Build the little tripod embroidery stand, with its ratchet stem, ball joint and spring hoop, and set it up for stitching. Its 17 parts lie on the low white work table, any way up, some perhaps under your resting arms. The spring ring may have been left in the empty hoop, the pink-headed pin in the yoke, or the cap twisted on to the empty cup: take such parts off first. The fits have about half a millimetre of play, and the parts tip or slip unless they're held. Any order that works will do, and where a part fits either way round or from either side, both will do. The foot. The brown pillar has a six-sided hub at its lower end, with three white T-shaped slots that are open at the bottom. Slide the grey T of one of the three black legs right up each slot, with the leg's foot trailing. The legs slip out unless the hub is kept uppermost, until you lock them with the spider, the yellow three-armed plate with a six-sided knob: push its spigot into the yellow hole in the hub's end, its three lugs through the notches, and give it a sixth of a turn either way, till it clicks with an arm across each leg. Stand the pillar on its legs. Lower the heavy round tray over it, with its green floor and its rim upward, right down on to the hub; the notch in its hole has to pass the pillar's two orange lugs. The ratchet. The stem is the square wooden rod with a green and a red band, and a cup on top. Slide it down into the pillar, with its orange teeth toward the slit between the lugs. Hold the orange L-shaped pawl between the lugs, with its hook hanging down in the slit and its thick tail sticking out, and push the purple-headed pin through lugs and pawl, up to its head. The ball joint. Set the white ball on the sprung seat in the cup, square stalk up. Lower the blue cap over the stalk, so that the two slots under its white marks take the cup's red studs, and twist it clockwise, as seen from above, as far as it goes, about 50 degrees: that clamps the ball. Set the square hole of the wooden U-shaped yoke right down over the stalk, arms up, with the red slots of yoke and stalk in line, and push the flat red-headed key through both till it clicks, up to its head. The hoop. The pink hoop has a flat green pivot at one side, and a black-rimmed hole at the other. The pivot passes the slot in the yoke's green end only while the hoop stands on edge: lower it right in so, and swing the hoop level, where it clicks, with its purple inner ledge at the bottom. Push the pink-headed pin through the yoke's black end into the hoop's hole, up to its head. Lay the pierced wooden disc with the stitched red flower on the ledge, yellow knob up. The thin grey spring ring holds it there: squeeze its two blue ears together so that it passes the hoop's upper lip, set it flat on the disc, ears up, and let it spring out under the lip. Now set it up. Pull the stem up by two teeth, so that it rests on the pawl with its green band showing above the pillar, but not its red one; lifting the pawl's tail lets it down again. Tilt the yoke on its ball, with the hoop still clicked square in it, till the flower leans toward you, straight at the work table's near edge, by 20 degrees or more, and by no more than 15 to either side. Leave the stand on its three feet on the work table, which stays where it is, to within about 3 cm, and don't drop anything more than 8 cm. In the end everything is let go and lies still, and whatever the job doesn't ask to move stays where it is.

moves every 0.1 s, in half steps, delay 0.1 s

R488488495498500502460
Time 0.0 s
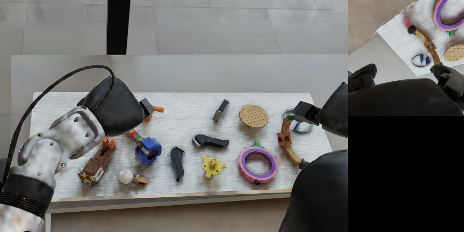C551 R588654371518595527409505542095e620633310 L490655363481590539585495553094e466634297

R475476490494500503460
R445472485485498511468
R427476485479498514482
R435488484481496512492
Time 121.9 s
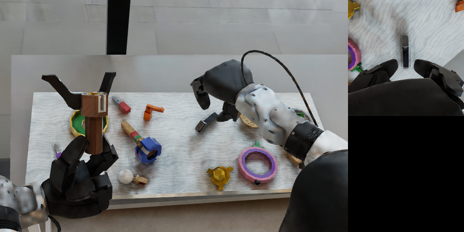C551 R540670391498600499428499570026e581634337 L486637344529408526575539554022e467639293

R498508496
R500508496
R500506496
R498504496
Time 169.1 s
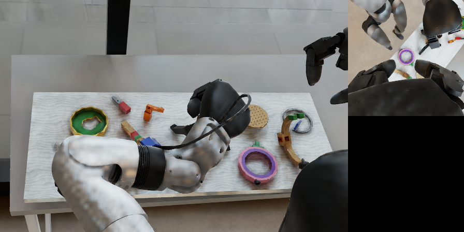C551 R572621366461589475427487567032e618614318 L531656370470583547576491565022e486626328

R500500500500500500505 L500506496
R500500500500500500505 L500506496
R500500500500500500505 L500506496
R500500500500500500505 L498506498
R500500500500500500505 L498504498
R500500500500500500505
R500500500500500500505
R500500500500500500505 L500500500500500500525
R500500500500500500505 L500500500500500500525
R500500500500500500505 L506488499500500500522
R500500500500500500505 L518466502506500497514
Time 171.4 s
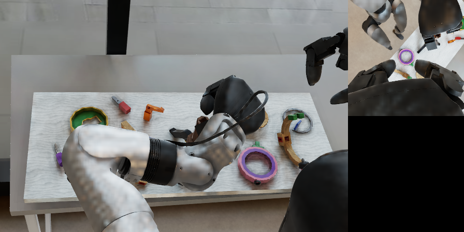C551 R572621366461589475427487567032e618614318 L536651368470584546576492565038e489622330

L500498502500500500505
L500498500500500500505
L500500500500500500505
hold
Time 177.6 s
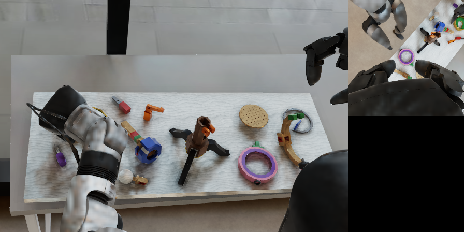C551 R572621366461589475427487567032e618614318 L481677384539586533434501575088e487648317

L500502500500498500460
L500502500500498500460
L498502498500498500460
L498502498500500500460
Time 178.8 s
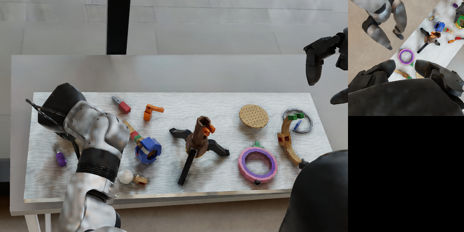C551 R572621366461589475427487567033e618614318 L481672384539586532433502574071e486647317

L500476504
L500488504
L498488504
L498488504
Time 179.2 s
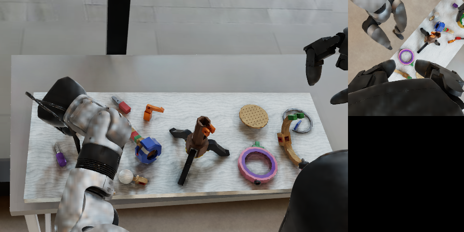C551 R572621366461589475427487567033e618614318 L481671384539586532433502575071e485646318

L498488504
L498492504
L500494504
L500494504
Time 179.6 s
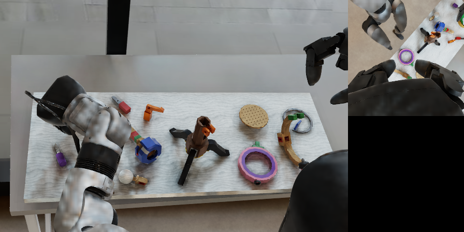C551 R572621366461589475427487567033e618614318 L481670384539586533434501575071e485645318

L500496502
hold
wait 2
L506484497502510500490
L514466495504520500490
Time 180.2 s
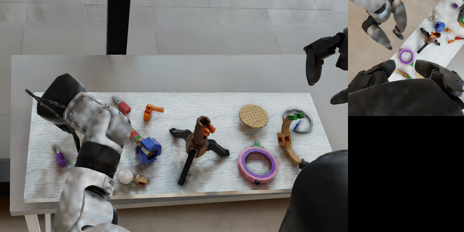C551 R572621366461589475427487567033e618614318 L481669384539586533435500576071e484645318

L527456492506532501490
L539462490506540501490
L545466488506546499490
L547470486504548498490
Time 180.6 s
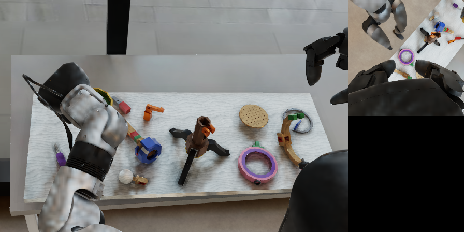C551 R572621366461589475427487567033e618614318 L485661383543586529452495588071e480642316

L545472486502546498490
L545474486502546498490
L545476486502546498490
L545474486502546498490
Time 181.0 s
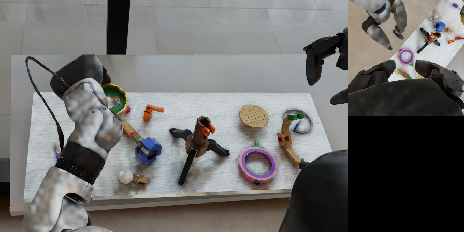C551 R572621366461589475427487567033e618614318 L492656381548586517478493597071e476640314

L545474486500546498490
L545472486500546498490
L545472486500546498490
L543474486498544498490
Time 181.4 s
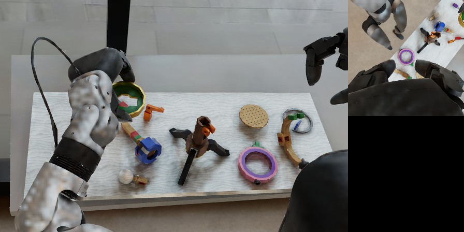C551 R572621366461589475427487567033e618614318 L500651378549587504506492600071e475637314

L545474486498544498490
L548474484496542498490
L548476484494542495490
L552476483494544495490
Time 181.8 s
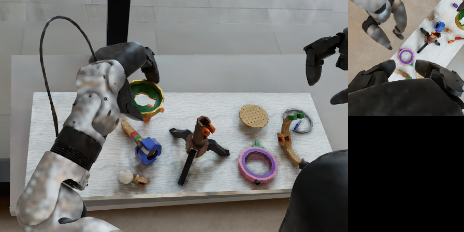C551 R572621366461589475427487567033e618614318 L507647376546588490532494594071e476634317

L556478481492544495490
L560478481492544495490
L564480482492544495490
L564482480492544495490
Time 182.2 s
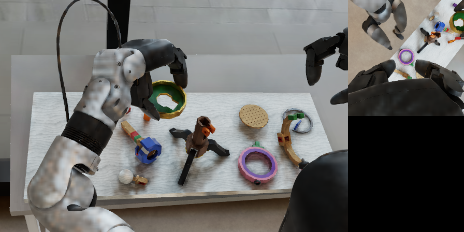C551 R572621366461589475427487567033e618614318 L517644373540588475557498582071e479631321

L543488486493528493490
L539492488493522491490
L539494488493522491490
L545492486495524491490
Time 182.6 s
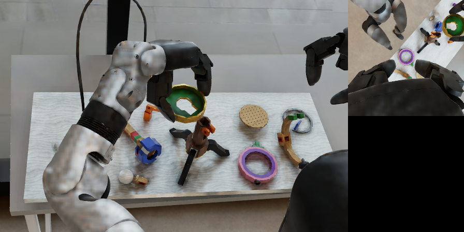C551 R572621366461589475427487567033e618614318 L525643371534588466570500571071e483630325

L537494489495520491490
L529500493497512492490
L521504494497508492490
L516506495497506490490
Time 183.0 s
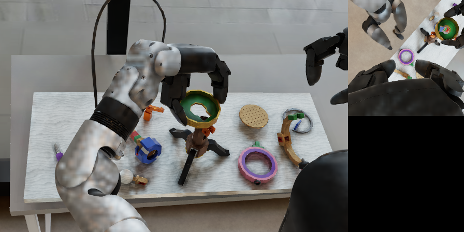C551 R572621366461589475427487567033e618614318 L529644369531587462576501565071e486630327

L514508497497504490490
L514510499497504492490
L514510497497504492490
L512506499497502492490
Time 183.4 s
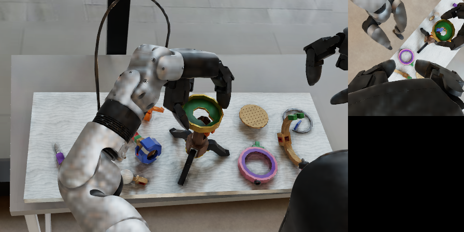C551 R572621366461589475427487567033e618614318 L531647369530587460578501562071e486631327

L510500499499500492490
L508496501499500492490
L508496499499500492490
L506494501497500492490
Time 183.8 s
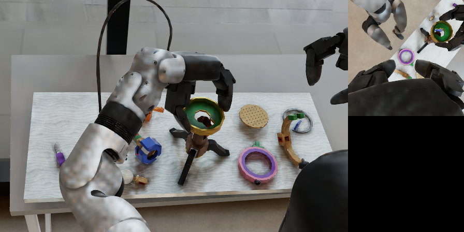C551 R572621366461589475427487567033e618614318 L531647368530587460579501562071e487632327

L506494501497498492490
L504494500499498494490
L504492498499500494490
L504496498
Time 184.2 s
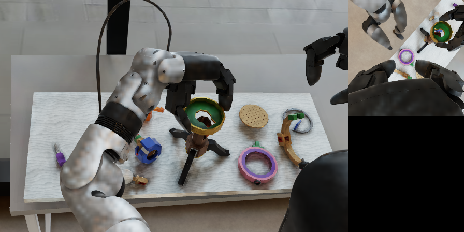C551 R572621366461589475427487567033e618614318 L532647369532586460578500562071e487632327

hold
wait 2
L500504500
L502508500502500502490
L502510500
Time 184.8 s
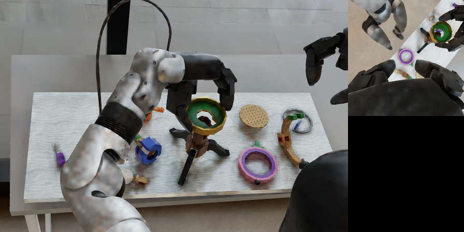C551 R572621366461589475427487567033e618614318 L532647368533585460578499562071e487633327

L502514498
L502512498
L502508500
L500504500
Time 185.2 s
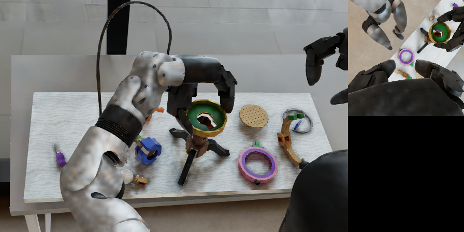C551 R572621366461589475427487567033e618614318 L532648368534585460579498562071e487633326

L500504500
L498504502
L498504502
L498504502
hold
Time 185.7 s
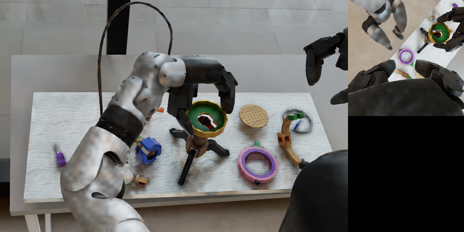C551 R572621366461589475427487567033e618614318 L532649368533586460579499562071e487633326

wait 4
L500498500502500502490
hold
L500500500
L500504500
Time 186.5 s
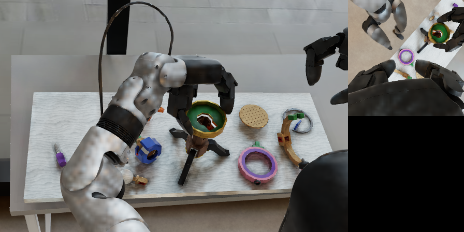C551 R572621366461589475427487567033e618614318 L532649368532586460579499562071e487633326

L500506500
L500508500
L500510498
L498512498
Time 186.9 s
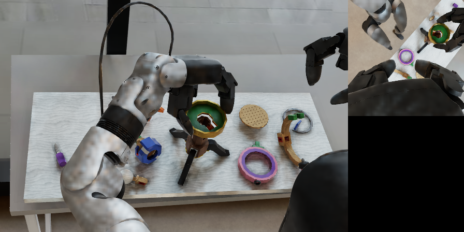C551 R572621366461589475427487567033e618614318 L532649369532587461578499562071e487633326

L498514498
L500516498
L500518500
L500518500
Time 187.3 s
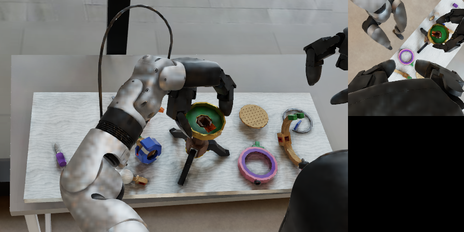C551 R572621366461589475427487567033e618614318 L532651369532587461578499562071e487634326

L502514498
L502512498
L502508498
L500506498
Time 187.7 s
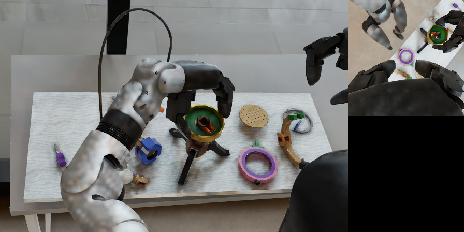C551 R572621366461589475427487567033e618614318 L532653369532587461578499562071e487635326

L500506496
L500506498
L502504498
hold
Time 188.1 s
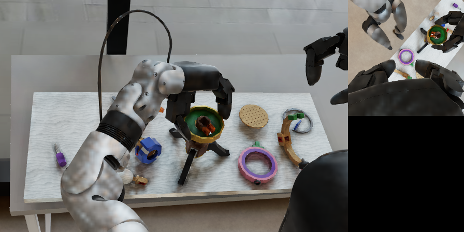C551 R572621366461589475427487567033e618614318 L532653369532586461578499562071e487635326

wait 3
L500508500
L500514502
L500524502
L498528502
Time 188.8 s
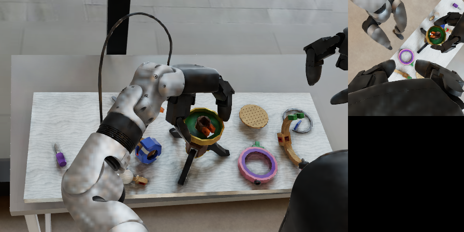C551 R572621366461589475427487567033e618614318 L532655369532586461578499562071e487636326

L498520502
L500518502
L502518500
L500520500
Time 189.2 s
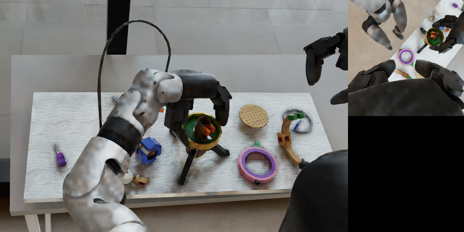C551 R572621366461589475427487567033e618614318 L532659369532586461578499562071e488637325

L500514502
L500512502
L500514500
L500510500
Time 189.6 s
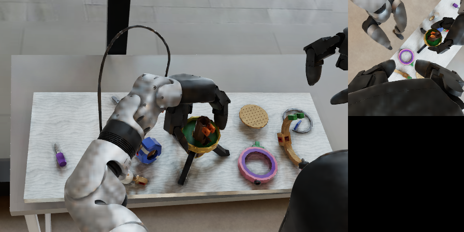C551 R572621366461589475427487567033e618614318 L532662369532586461578500562071e488638325

L500510500
L500510500
L500508500
hold
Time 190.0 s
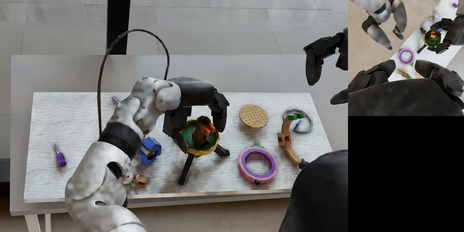C551 R572621366461589475427487567033e618614318 L532663369532587461578499562071e489639325

hold
hold
L500500500500500500524
L500500500500500500524
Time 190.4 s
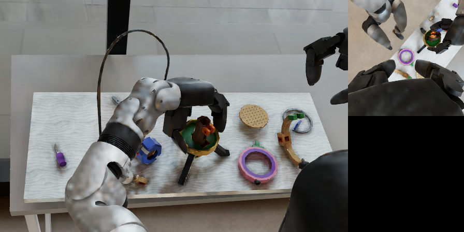C551 R572621366461589475427487567033e618614318 L532663369532587461579499562071e489638325

L495488506500500500520
L491478509500500500512
L487466513500500500509
L485456515498500498507
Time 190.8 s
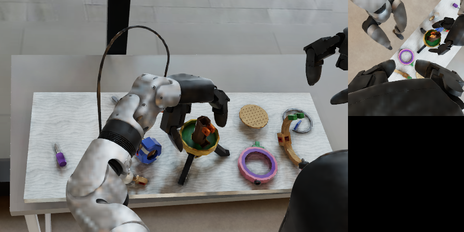C551 R572621366461589475427487567033e618614318 L532661370531587462579499562085e489637326

L478452518500500498469
L476450518500500498469
L462440521504498498476
L448430523508498497488
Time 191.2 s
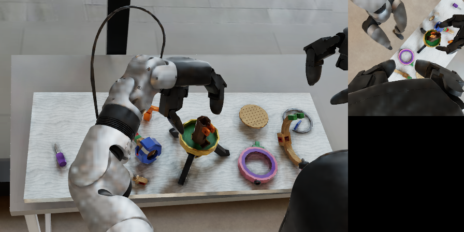C551 R572621366461589475427487567033e618614318 L528653374530588463579499562062e488632327

L431452510520498498495
L422478493528498497500
L443492487526500498500
L466510479526502496500
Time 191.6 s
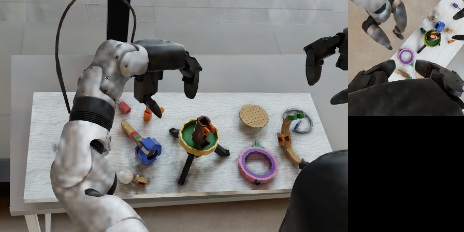C551 R572621366461589475427487567033e618614318 L515648374531592475577491563058e482631324

L468534473526500496500
L465546467528498501500
L476542472526500500500
L484536478524500500500
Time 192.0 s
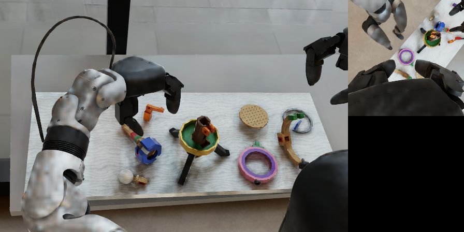C551 R572621366461589475427487567033e618614318 L509657369533594487576482563058e476636316

L485532485518500500500
L485526487516500501500
L487520491512500501500
L491518493508498501500
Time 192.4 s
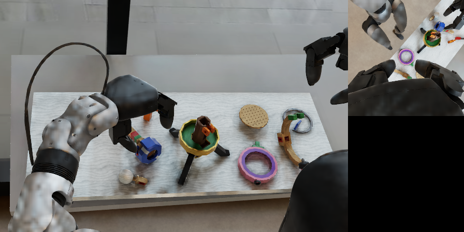C551 R572621366461589475427487567033e618614318 L508663366533594495576476560058e473639311

L494514497
L496514500
L498514500
L498518498
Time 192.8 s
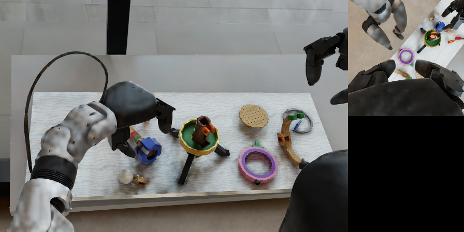C551 R572621366461589475427487567033e618614318 L508665366533594498576474560058e473640310

L498520496500500502500
L498516496
L496510498
L496506498
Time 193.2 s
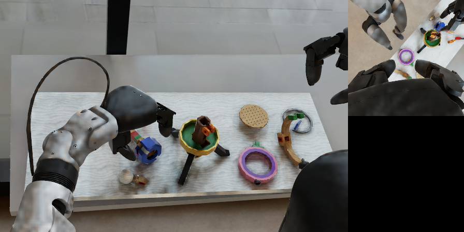C551 R572621366461589475427487567033e618614318 L508667366533595499576475560058e474641309

L496504498
L496502498
L496502498
hold
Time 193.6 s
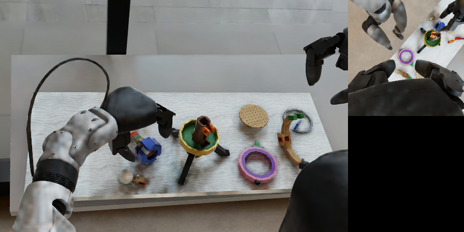C551 R572621366461589475427487567033e618614318 L508668366533595498576475560058e474641309

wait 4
L504512500
L510524503502500500500
L510528503
L510530501504500502500
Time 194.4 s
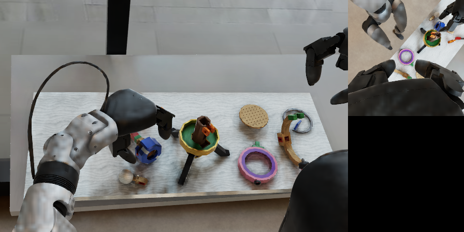C551 R572621366461589475427487567033e618614318 L509671366533594499576474560058e474642309

L508524499
L508518499
L506512501
L504512500
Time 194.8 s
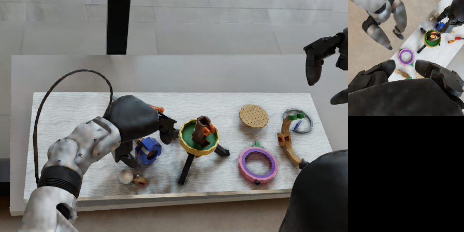C551 R572621366461589475427487567033e618614318 L510673366532595501576474560058e475643309

L504508500
L504506498
L506504499500502500460
L506502499500502500460
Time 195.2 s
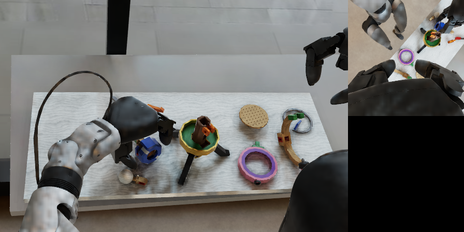C551 R572621366461589475427487567033e618614318 L509674366532595501575474561048e475643309

L506504499500502500460
L504502498500502500460
L502502498500502502460
L502502498498500502460
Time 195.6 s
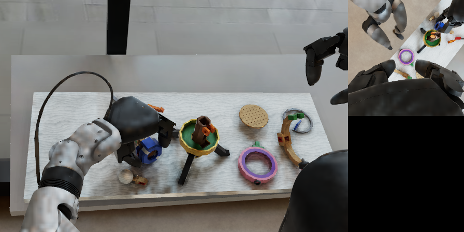C551 R572621366461589475427487567033e618614318 L510674366533595501575473560045e475643309

L502496498
L500488498
L500478498
L498468502
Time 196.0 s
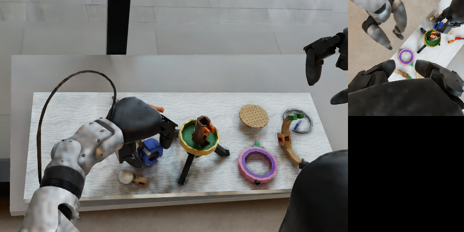C551 R572621366461589475427487567033e618614318 L510674365530595499577476560045e475643309

L498454504
L497442506504498496490
L499452506505498494490
L499470506505498494490
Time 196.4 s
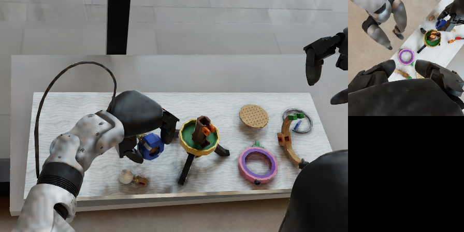C551 R572621366461589475427487567033e618614318 L510668365531595499577476559045e474642309

L497484506
L495486506
L495486506
L495486506
